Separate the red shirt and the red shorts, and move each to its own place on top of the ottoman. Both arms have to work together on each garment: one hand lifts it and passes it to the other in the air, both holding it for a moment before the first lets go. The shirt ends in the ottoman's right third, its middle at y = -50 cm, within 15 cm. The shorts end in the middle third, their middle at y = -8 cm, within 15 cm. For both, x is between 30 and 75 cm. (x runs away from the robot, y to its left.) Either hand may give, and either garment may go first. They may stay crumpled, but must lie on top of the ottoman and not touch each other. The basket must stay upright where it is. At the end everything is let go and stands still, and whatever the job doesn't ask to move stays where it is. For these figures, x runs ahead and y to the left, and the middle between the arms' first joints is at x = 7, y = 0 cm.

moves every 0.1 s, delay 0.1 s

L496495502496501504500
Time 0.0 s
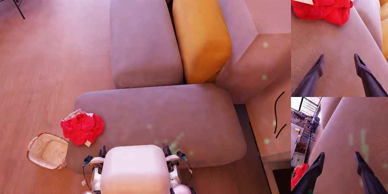C564 R528765302486527595559579486043e535731225 L431768296487539591557427539043e440730222

L492491504493502507500
L485482507487503515500
L479476510480505521500
L473474516478506521500
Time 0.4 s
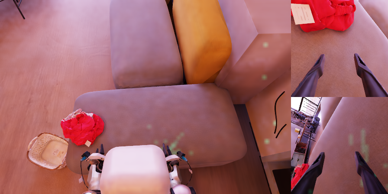C564 R528765302486527595559579486043e535731225 L425762299482555581571450550043e434728225

L468477520476506520500
L465483524474505517500
L463489525474504514500
L471492519482503509500e490486536
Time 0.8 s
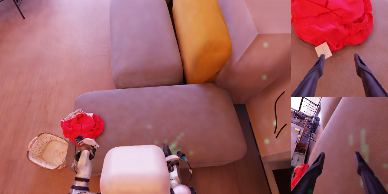C564 R528765302486527595559579486043e535731225 L411756307472578556583491555043e421723237

L481494513489501506500e501494523
L493499506494500502500
L499499503
hold
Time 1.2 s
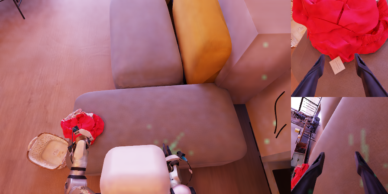C564 R528765302486527595559579486043e535731225 L406755310469582548584500555043e419720245

hold
hold
L498508502
L496515504
L495525506
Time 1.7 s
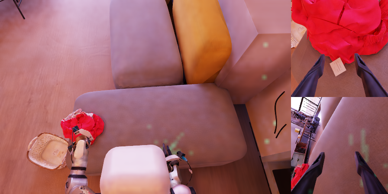C564 R528765302486527595559579486043e535731225 L405758311468582548584501554043e420720247

L493532508
L496528506
L498520504
L499516503
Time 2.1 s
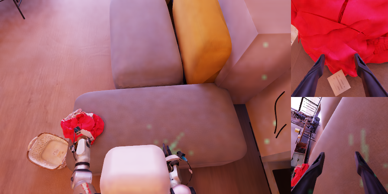C564 R528765302486527595559579486043e535731225 L402769314468582548584501554043e425720253

L500515502
L501512501
L501508499
L501504499
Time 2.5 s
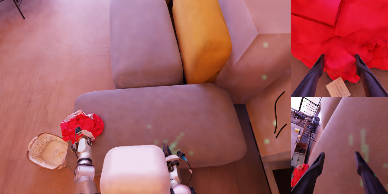C564 R528765302486527595559579486043e535731225 L402773315468581549584500554043e427718258

L501503499
L501502498
L501502498
L501502498
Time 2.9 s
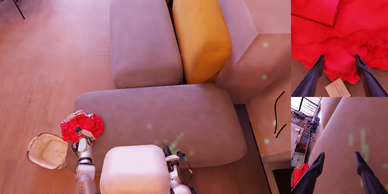C564 R528765302486527595559579486043e535731225 L402774315468581549584500554043e428718259

L500502498
L501502499
L501501499
L501501499
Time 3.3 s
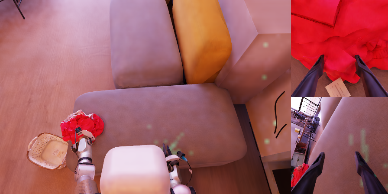C564 R528765302486527595559579486043e535731225 L402774315468582548584500554043e428718259

L500501498500500500460
L500502498500500500460
L499502498500500500472
L500502498499500500486
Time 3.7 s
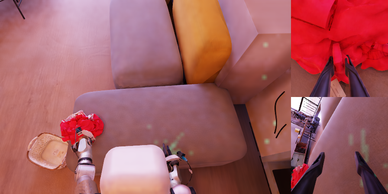C564 R528765302486527595559579486043e535731225 L402774315468581549584500554011e428718258

L501501498499500500491
L501501499499500499491
L501502499500500499491
hold
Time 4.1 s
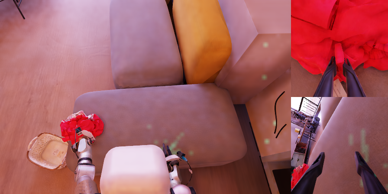C564 R528765302486527595559579486043e535731225 L402774314468581549584500554010e427718258

hold
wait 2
L503501498
L504500497
L508500493
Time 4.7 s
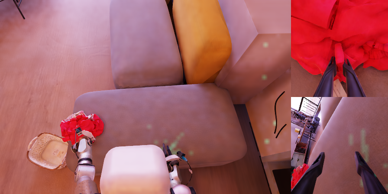C564 R528765302486527595559579486043e535731225 L403774314468581549584500554010e427719256

L511500491
L514499488
Re507499501 L517497487
Re508499501 L519489486501502501491
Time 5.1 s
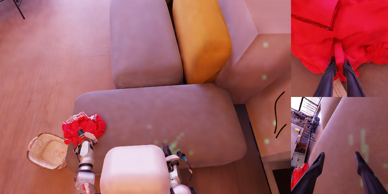C564 R528765302486527595559580486043e536731225 L408773310468581549584500555010e426723248

L521482487502504501491
R496496501503500496500 L519472490504505502491
R492493501505500492500 L517464493505506503491
R484485501510499484500 L517455497507508503491e497501484
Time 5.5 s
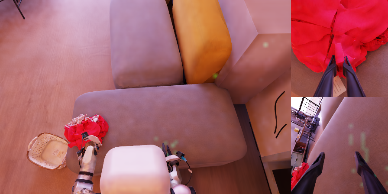C564 R526763302487524596564576489043e536731225 L417761306470578554587500549010e424725239

R478479501514499477500 L518449501508510503491e499501489
R475478500515499475500 L520447503509513502491
R474477500516498474500e501501504 L522446505510515503491
R473475501517498474500e503502508 L528448506510518502491
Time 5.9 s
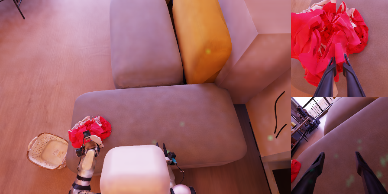C564 R516754303492506600588547504043e533731226 L425740307478570568595499532010e422724237

R473474501517498474500 L533450508511520501491e504500512
R473475500517498474500 L538455507511523501491e509502515
R472475500517498474500 L542458507510525499491
R472476500517497474500 L546461507509526499491
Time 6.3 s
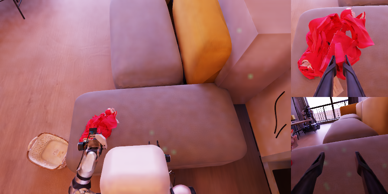C564 R505744303488484598599506513043e532732229 L441722310503560580600498498010e423723243

R472476500517497473500 L547463506510525499491
R473476500517498473500 L542468505509522499491
R473476499517497474500 L536473504507520499491e501488523
R474477499517497475500 L528480503505515499491e498487519
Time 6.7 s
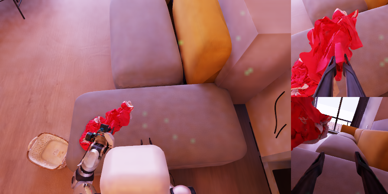C564 R494734304476468591592463512043e531732234 L459709312532551580593498464010e424720253

R475478498516497475500 L521483503505511500491
R482484498511497482500e495500503 L513489502504507500491
R488490498508497490500e494500499 L508493501502504499491
R494497497504499497500 L504497500
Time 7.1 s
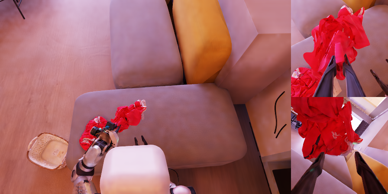C564 R486726304464460584578438504043e530732237 L465705313541548578589500454010e424717257

R497500497 L501498500e495496501
R498500497 Le495496501
R498500497 L499498500
R499500497
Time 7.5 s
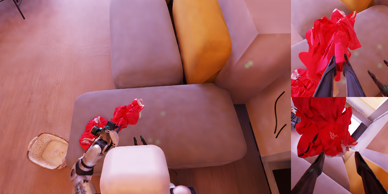C564 R486726304465460584578438503043e529732237 L466705313542548577588500453010e424716258

R499500497
R499500497
R499500498
hold
